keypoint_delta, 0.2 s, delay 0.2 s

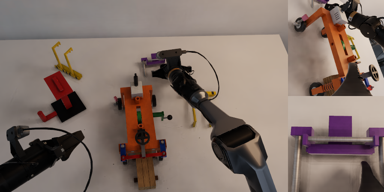R 88 783 631, -14 61 78, 99 1 17, 22. L -171 584 253, 65 34 68, 62 -75 -22, 51. Camera 813, 0 84 54, 100 0 0

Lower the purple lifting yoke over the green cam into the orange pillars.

R506507502510504500498504497 L500500500497503501503497499
